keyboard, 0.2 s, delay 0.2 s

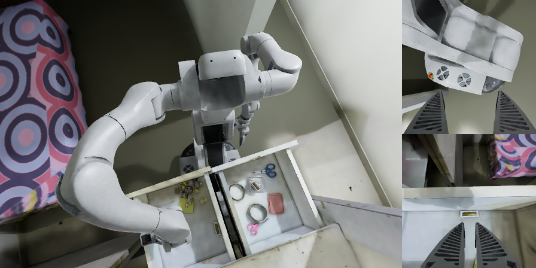R -191 952 -216, -33 94 -13, -29 3 96, 24. L 249 1323 273, -9 92 -39, -43 31 84, 119. Base. Camera 1055, 0 97 23, 100 0 0

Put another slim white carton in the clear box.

R> a3 f4 s1 z2
